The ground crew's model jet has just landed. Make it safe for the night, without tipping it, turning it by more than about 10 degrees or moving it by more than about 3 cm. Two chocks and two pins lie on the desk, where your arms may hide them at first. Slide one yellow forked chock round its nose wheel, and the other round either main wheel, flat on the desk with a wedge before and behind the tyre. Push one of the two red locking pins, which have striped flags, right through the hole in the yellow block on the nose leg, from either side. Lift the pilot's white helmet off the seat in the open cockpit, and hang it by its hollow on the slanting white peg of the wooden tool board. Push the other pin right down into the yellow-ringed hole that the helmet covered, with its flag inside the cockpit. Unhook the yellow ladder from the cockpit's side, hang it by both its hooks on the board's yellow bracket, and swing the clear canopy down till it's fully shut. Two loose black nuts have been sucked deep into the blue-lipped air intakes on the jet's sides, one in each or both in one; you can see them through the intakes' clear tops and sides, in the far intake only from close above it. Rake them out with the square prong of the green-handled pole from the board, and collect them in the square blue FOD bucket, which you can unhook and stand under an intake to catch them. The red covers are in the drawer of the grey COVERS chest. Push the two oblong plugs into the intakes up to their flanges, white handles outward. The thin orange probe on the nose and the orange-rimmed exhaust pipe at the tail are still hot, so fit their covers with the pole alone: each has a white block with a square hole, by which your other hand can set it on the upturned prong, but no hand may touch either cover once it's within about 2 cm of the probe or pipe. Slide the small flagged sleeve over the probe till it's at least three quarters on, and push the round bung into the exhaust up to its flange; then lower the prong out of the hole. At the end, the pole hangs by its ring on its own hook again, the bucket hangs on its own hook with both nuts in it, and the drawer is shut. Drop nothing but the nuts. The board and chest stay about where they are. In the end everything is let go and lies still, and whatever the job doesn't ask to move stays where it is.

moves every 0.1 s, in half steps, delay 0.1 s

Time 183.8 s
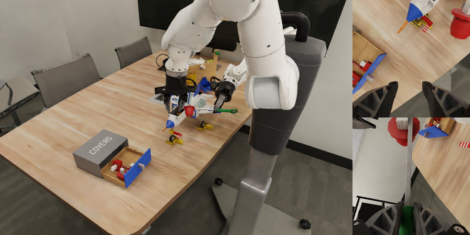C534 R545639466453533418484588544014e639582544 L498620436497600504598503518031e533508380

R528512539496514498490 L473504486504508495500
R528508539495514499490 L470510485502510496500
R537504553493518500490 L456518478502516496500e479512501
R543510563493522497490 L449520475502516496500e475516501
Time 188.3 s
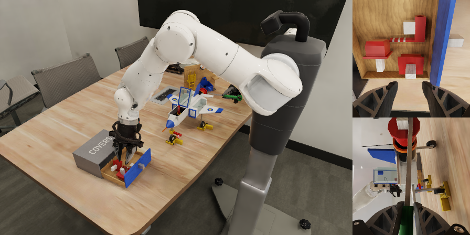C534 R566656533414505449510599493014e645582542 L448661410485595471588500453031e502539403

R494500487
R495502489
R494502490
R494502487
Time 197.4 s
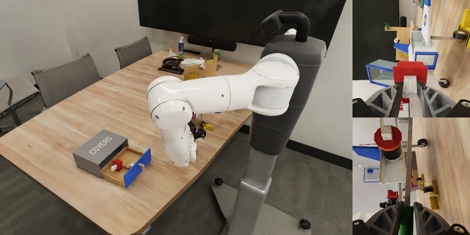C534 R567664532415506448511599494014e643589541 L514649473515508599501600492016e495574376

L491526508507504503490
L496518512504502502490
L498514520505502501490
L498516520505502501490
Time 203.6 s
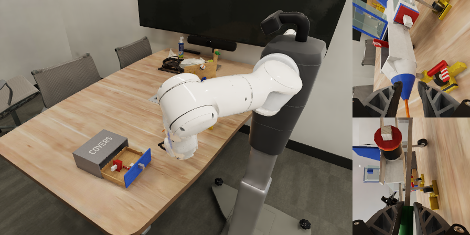C534 R567664532415506448511599494014e644589541 L498653457493545589534585460020e506561352

L447502467483488487500e527488467
L445502468482488490500e525490471
L444500469485488490500
L442502465484488489500
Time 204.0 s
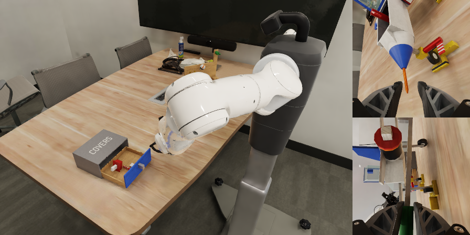C534 R567664532415506448511599494014e644589541 L489654451490555583543577454020e510559348

L435502462484488489500
L436504464484490489500
L435504462482490490500
L433502463482490490500
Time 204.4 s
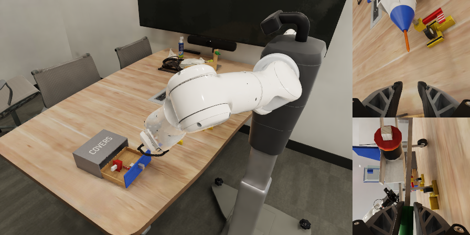C534 R567664532415506448511599494014e644589541 L476656442490568573556564448020e511554348

L454500479490492495500
L455500476490492495500
L449506466484490489500
L433502463485490490500
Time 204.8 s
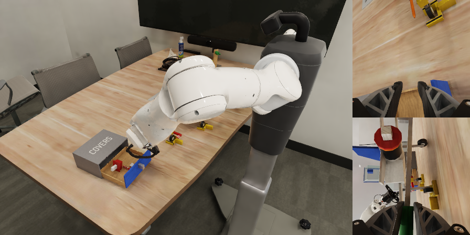C534 R567664532415506448511599494014e644589541 L466657435490576565564554446020e509552351

L456500478490494495500e493500511
L454502474489492493500
L445504468484490489500
L435502462482490490500
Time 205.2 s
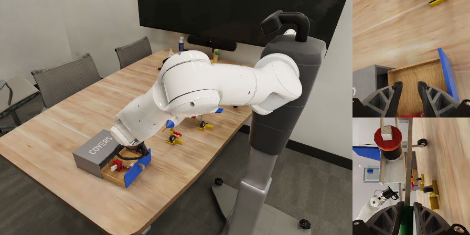C534 R567664532415506448511599494014e644589541 L458658430492581558571545446020e507551355

L439504465481490488500
L446506465481490488500
L454504474485490490500
L469504484491494494500
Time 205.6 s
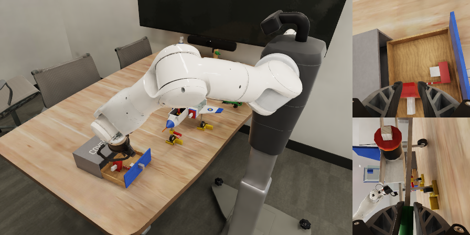C534 R567664532415506448511599494014e644589541 L445659421497590544579529446020e502550365

L476506487490494495500
L478508487488494491500
L479508492489494493500
L481508493490494495500
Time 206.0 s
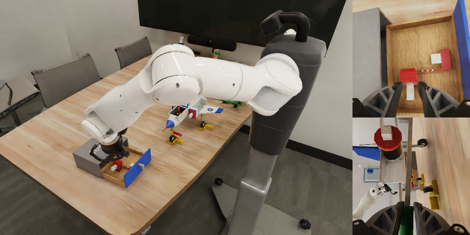C534 R567664532415506448511599494014e644589541 L441661418501593536583519448020e499552370

L485506495492496495500
L489502497
L492504498495496496500
L492506498491496494500
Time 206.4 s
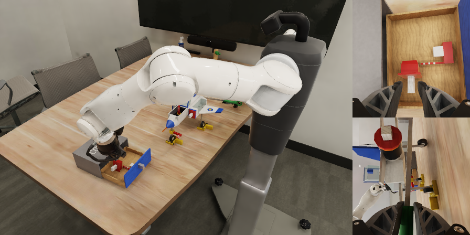C534 R567664532415506448511599494014e644589541 L438663417503595531585513450020e497555375

L490508499490496495500
L492506498493496497500
L494502501e497510499
L497500502
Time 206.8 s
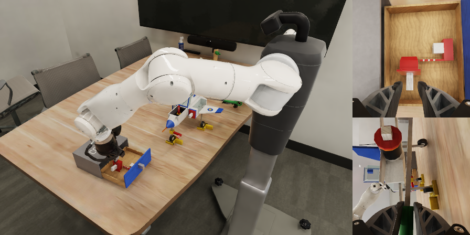C534 R567664532415506448511599494014e644589541 L437664416506596526587508451020e496557378

hold
hold
hold
L499508503
L499520505
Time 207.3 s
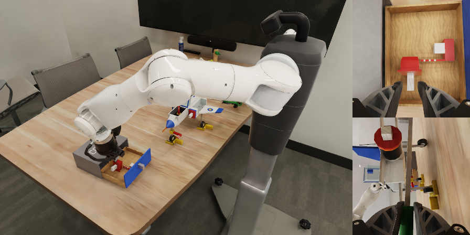C534 R567664532415506448511599494014e644589541 L437664416506596526587508452020e496557378

L500526507
L499524510
L500522507
L500518507
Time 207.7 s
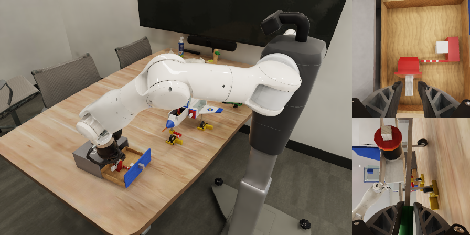C534 R567664532415506448511599494014e644589541 L437670417506597525587507452020e495561380

L500514507
L497506507
L499506505
L500510507
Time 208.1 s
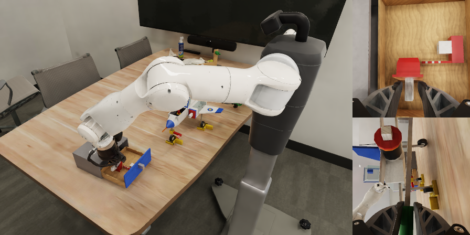C534 R567664532415506448511599494014e644589541 L437673417506597525587507452020e495563381

L500514507
L499512505
L499506505502500499480
L499500505502500499480
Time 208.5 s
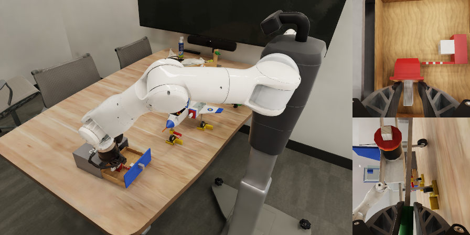C534 R567664532415506448511599494014e644589541 L437675418506596526587507452015e494565382

L499498503500500500491
L499498503500500500491
L499498503501500502491
hold
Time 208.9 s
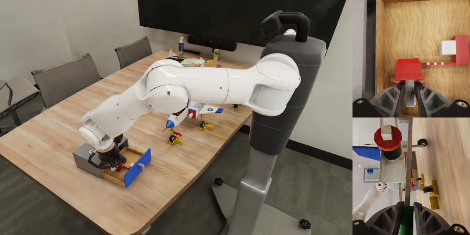C534 R567664532415506448511599494014e644589541 L437675418506596526587507452010e494565382

hold
hold
hold
L504476500
L511454498
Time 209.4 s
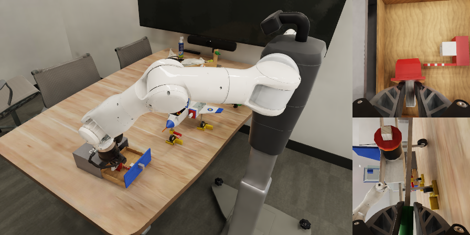C534 R567664532415506448511599494014e644589541 L437675418506596526587508452010e494565382

L528446527504504495491
L548450553505508490491
L548468564505506492491
L542486566504504495491
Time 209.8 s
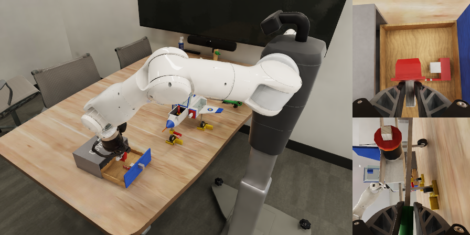C534 R567664532415506448511599494014e644589541 L443664424510596528587506450010e496556379

L543494563504504495491e500498504
L524494539e501502497
L524496539502502496491
L533498550502502496491
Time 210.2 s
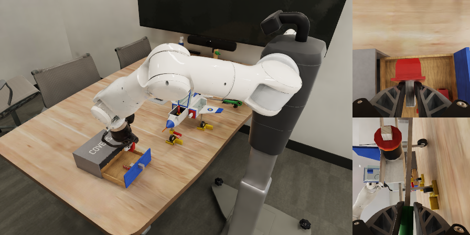C534 R567664532415506448511599494014e644589541 L450663434512595530586505449010e496555380

L542496568504504495491
L525498541
L524498539502504499491
L529500552502502499491
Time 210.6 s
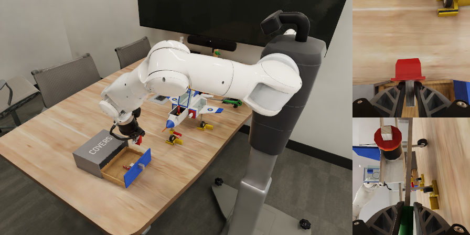C534 R567664532415506448511599494014e644589541 L456662444515594531585503447010e496554384

L539496568502504496491
L524498539e498510508
L524498539503502498491e496512505
L534498552504502495491
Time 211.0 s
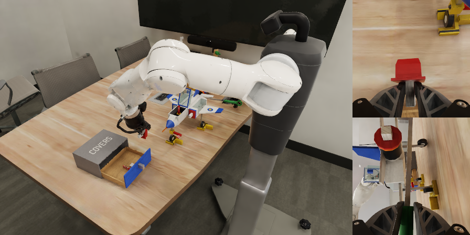C534 R567664532415506448511599494014e644589541 L461661455517593531584503446010e495555388

L540494567504504495491
L524498539
L525498537
L534494552502502496491
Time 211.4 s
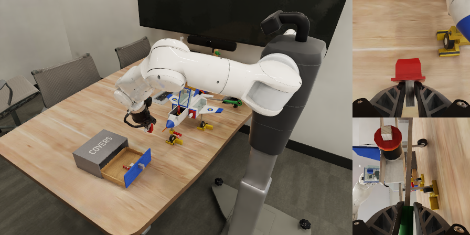C534 R567664532415506448511599494014e644589541 L467661464519592533583502445010e495555392

L545490566504504495491
L525496537
L526496536503502498491e499512505
L538494547505502497491e497514511
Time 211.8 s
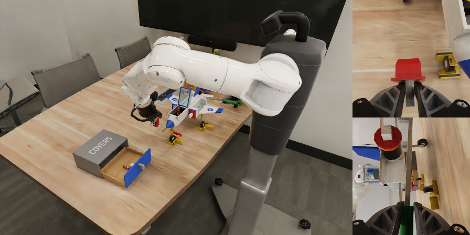C534 R567664532415506448511599494014e644589541 L473659475521592534583501444010e495555397

L549490557504504495491
L531494535
L533494531503502498491
L541494536505502497491
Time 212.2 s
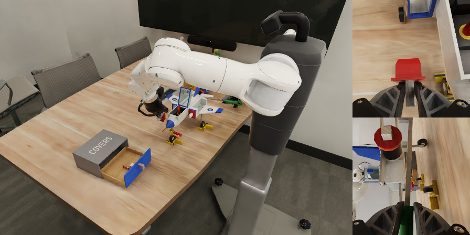C534 R567664532415506448511599494014e644589541 L480658483524590535582501442010e495557400

L549494538506504494491
L526498519
L519500516
L521500523502502499491
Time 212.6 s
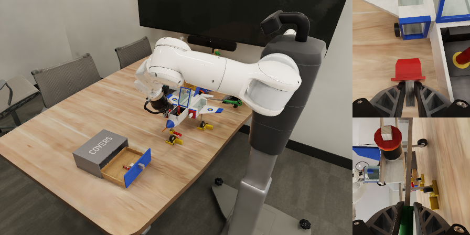C534 R567664532415506448511599494014e644589541 L487657489526589538581501442010e496557402

L525498522e498514504
L518500517503502498491e497514499
L511500510
L510500508
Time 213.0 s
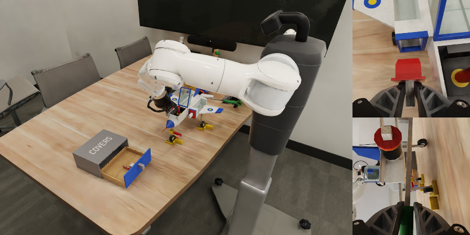C534 R567664532415506448511599494014e644589541 L491657492528588539581501441010e495559403

L510498513
L511498514
L510500513
L510500513
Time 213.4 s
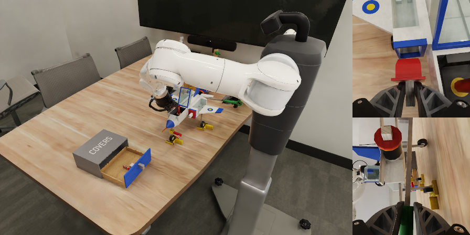C534 R567664532415506448511599494014e644589541 L493657494528588539580501441010e496559405

L506500510
L503500505
hold
hold
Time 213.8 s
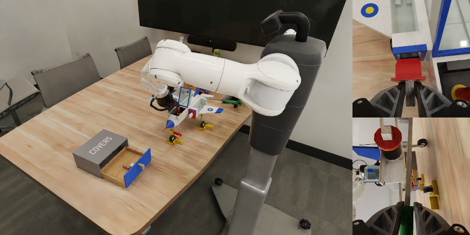C534 R567664532415506448511599494014e644589541 L494657496528588539580501441010e496559406

hold
L503498505
L505496509
L508498509498502501491
L506498510
L506498510
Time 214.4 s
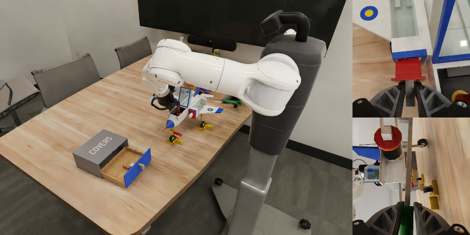C534 R567664532415506448511599494014e644589541 L495657497528588538580501440010e496559407

L506498510
L509498511
L507498512
L506498510
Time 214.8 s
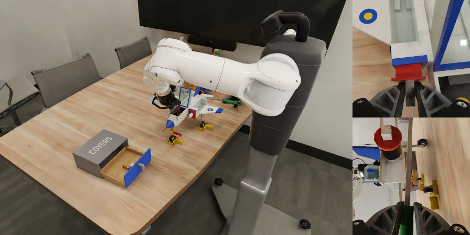C534 R567664532415506448511599494014e644589541 L496657499528588538580500440010e496559408

L505498504
L504498502
L502498503
hold
L504498502
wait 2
L502498503496496493514
L502498503492492486511
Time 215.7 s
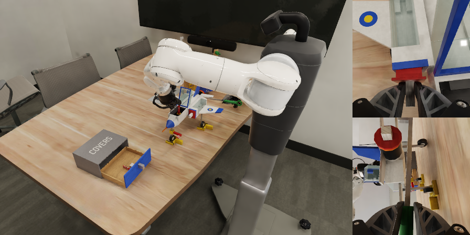C534 R567664532415506448511599494014e644589541 L496657499528588538580500440010e497559409

L499500503489490481507
L496502500485488479500
L492502502486488481500
L492502502488490484500
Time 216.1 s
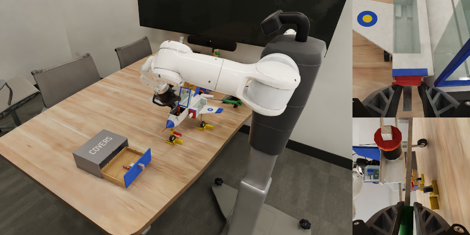C534 R567664532415506448511599494014e644589541 L498656501539586532583482447020e498563414

L495504503492494491500
L499504505495496496500
L501502506
L503502505
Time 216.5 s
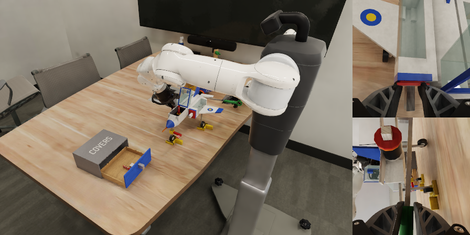C534 R567664532415506448511599494014e644589541 L498656502544585530583474451020e499565418

hold
hold
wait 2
L490484492
L478466483
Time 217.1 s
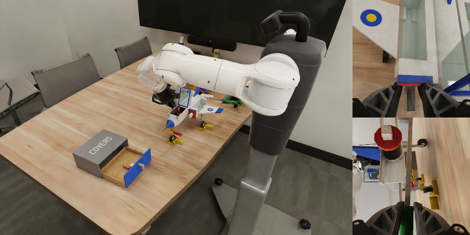C534 R567664532415506448511599494014e644589541 L498656503544585530584474452020e499565419

L479450480499502505540
L488448479496502509540
L514430477492504517540
L531414474486504527524
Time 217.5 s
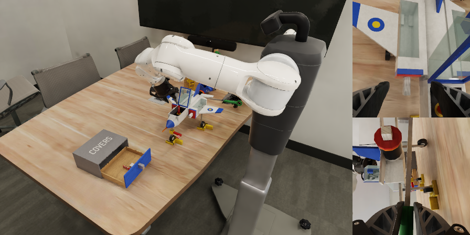C534 R567664532415506448511599494014e644589541 L496645499540587528584477452059e499557415

L550404490485506530511
L557406505486506527500e530428503
L559422516484506528500e540438527
L554436523484504531500
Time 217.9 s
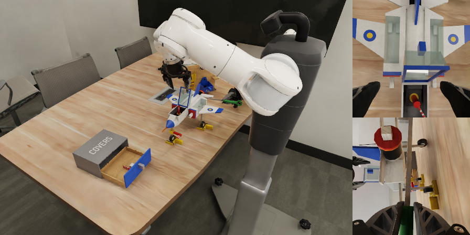C534 R567664532415506448511599494014e644589541 L506626499522596517586489451076e505540414

L534468517488502526500
L511494510493500519500
L501506502493500511500e538472528
L500502500497500507500e532474518
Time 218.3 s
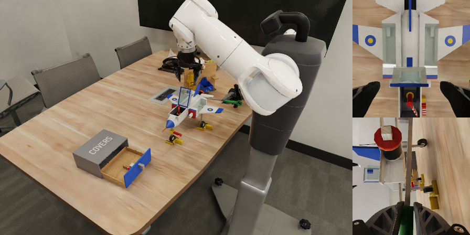C534 R567664532415506448511599494014e644589541 L514621502507599508586498450076e512533421

L487498498
L492500495
L493500497
L493500497
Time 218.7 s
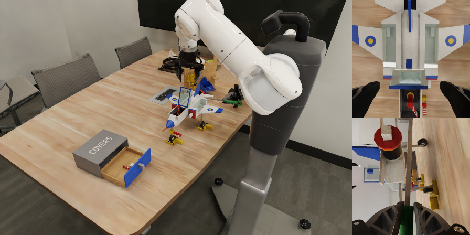C534 R567664532415506448511599494014e644589541 L514621503505600508586500450076e516530423

L493500497
L495500499
L496500498
hold
hold
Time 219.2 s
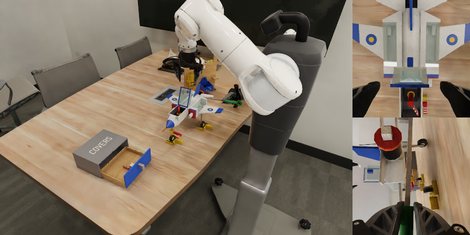C534 R567664532415506448511599494014e644589541 L513621502504600508587500450076e516530423

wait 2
L500512500
L501524502
L503532501
L504532502e516496518
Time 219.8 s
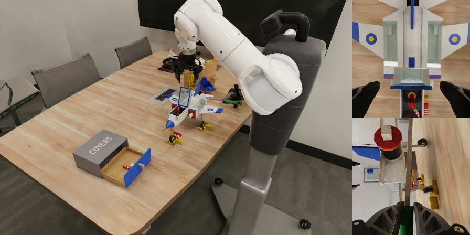C534 R567664532415506448511599494014e644589541 L513623502504600508587501450076e515531424

L504530502e522492521
L497520502
L498518501
L504512502
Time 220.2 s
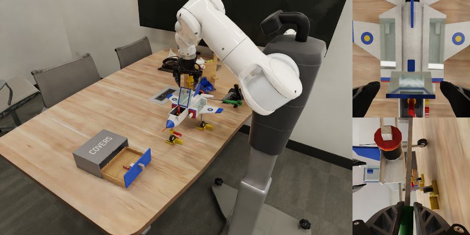C534 R567664532415506448511599494014e644589541 L513629503504600508587501450076e518531427

L504510502e516494514
L504512502e518492515
L498512501
L498514501
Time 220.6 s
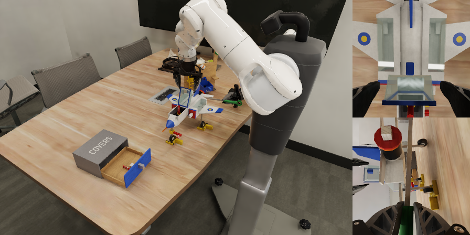C534 R567664532415506448511599494014e644589541 L513631503504600508587500450076e519530429

L503512501
L503506501499502498474
L504502502499502498474e510496508
L502502503500500500486e509496506
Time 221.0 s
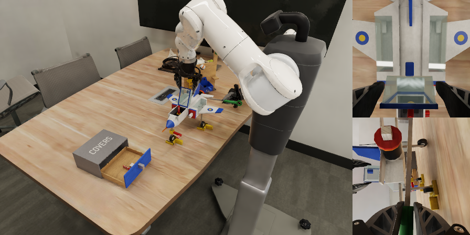C534 R567664532415506448511599494014e644589541 L513633503504600507586500450060e519531429

L501500502500500500495
L501500502502500499495
L501500502502500499495
L501500502500500500505
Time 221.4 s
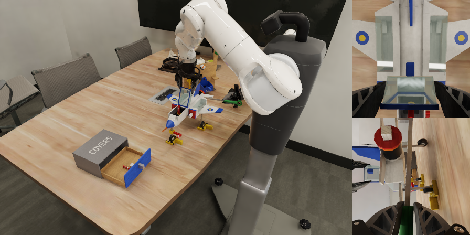C534 R567664532415506448511599494014e644589541 L513633503504600507587500450056e520531430

hold
hold
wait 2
L495496491509500495500
L491492482517500490500
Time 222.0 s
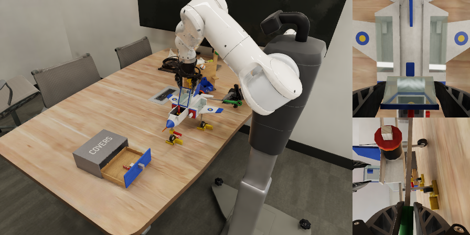C534 R567664532415506448511599494014e644589541 L513633503505600509587500450056e519531428

L485490472522500487500
L481490465527500486500
L479494461528500485500
L481498460527500483500
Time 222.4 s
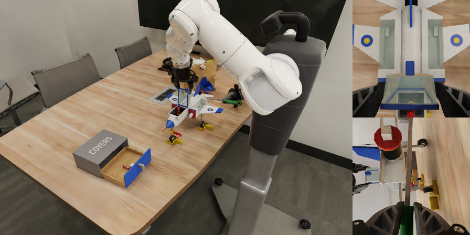C534 R567664532415506448511599494014e644589541 L510631497516595527586500449056e511530413

L482504462527500483500
L481508465527498483500
L482514466527498483500
L482518466526500484500e471554422
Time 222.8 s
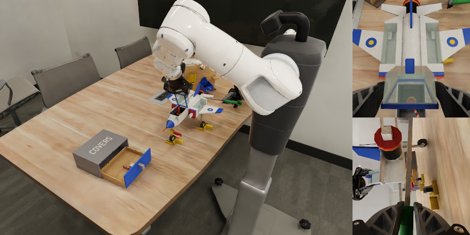C534 R567664532415506448511599494014e644589541 L506632490527584546586500449056e504535395

L482524466526500484500e474560429
L485526472527498483500
L486532473525498483500
L488536477523500484500
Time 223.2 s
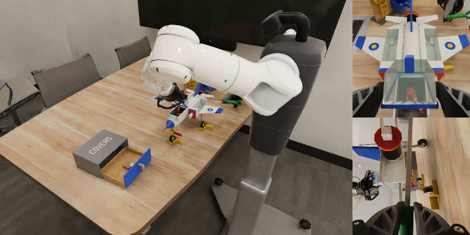C534 R567664532415506448511599494014e644589541 L503636485536569563586501449056e499546382

L491528485513498490500
L493524488508498493500
L495520491512500493500
L495518491509500495500
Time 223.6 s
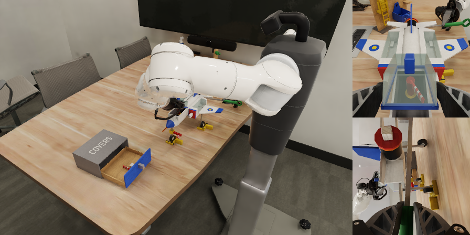C534 R567664532415506448511599494014e644589541 L501640482541558571586500449056e497554378

L496518493507500496500
L497516495509500495500
L499518494506498494500
L500512496
